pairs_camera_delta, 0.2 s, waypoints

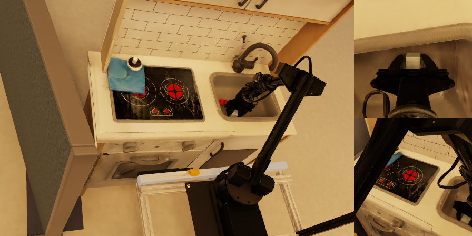R 189 -18 1211, -35 49 80, -93 -13 -33, 33. Camera 916, 36 -47 -80

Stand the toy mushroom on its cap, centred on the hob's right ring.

position x=+5 y=-4 z=-9 rotation rx=-0.1 ry=+0.0 rz=+0.0 grip=+1
